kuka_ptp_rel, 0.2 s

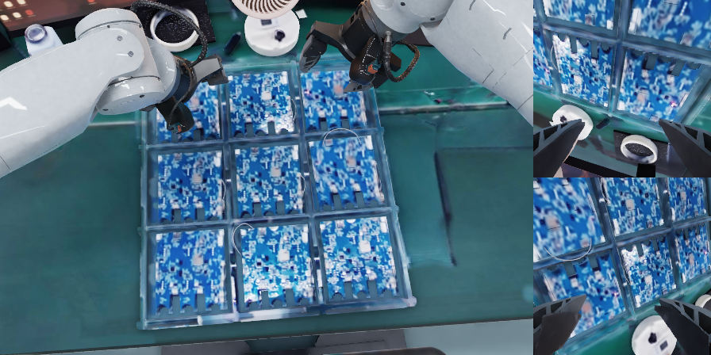R joints -20 -55 19 -70 -9 -45 73, 517 -109 123, 1 38 -92, 27 89 37, 78. L joints 6 -43 7 -99 32 -18 -54, 509 114 121, 40 -21 -89, -15 95 -29, 78. Camera 88 24 805, 35 -2 -94, -7 -100 0

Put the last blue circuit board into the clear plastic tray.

R: GRIP(78.5)
L: GRIP(78.7)
